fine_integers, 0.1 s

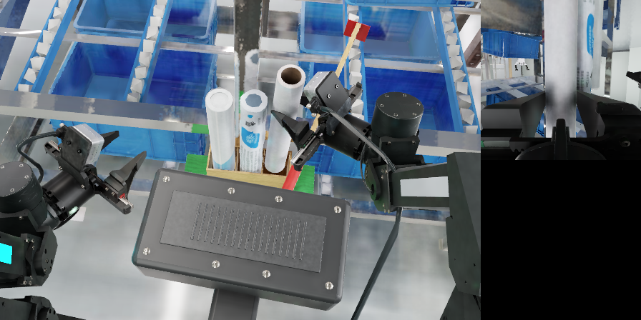R 412 -23 101, 45 86 -25, -89 46 0, 39. L 299 216 89, 86 -44 -25, 46 89 -1, 55. Camera 6 -24 767, 41 8 -91, 19 -98 0
41218,-2313,10130,-9813,16200,7611,3945,29876,21565,8910,4237,17840,-3424,5483

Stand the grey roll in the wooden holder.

41207,-2411,9558,-9835,16310,7529,0,29874,21548,8909,4238,17839,-3423,5532
